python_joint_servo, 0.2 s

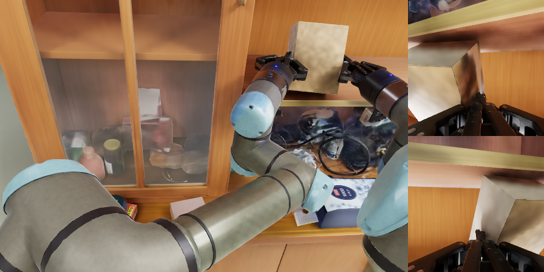R joints 54 -69 98 -210 -44 1, 744 -432 471, 98 20 0, -20 98 0, 0. L joints 38 -43 54 -192 -67 1, 767 -293 468, 88 -47 0, 47 88 0, 0. Camera 4 1 816, 78 -10 -62, -8 -100 6
right.servo_j([0.951, -1.198, 1.707, -3.661, -0.761, 0.017])
right.gripper.move(0.000)
left.servo_j([0.657, -0.743, 0.950, -3.357, -1.164, 0.009])
left.gripper.move(0.000)

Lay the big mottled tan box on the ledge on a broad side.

right.servo_j([0.950, -1.219, 1.707, -3.641, -0.757, 0.017])
left.servo_j([0.651, -0.757, 0.950, -3.344, -1.161, 0.009])
